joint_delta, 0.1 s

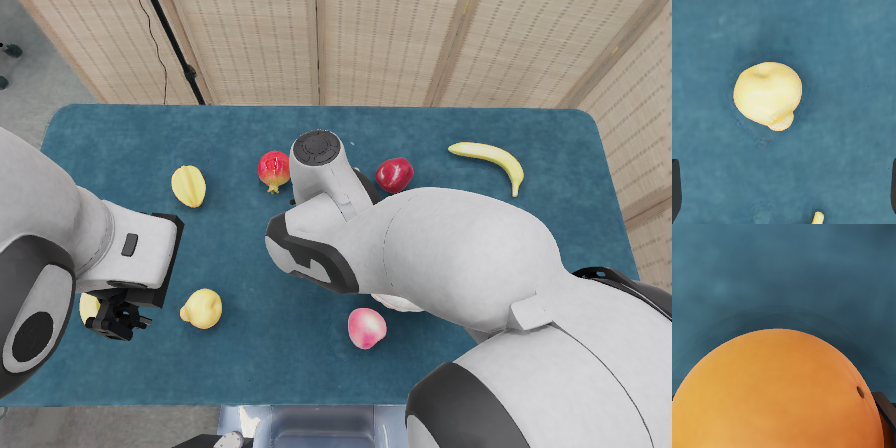R joints 18 35 10 -113 -10 147 59, 539 37 28, -1 0 -100, -94 -35 0, 68. L joints -1 -39 0 -152 0 112 45, 332 240 317, -2 0 -100, -100 3 2, 85. Camera 236 -2 840, 36 0 -93, 7 -100 2

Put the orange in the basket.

R497489503497503492496460
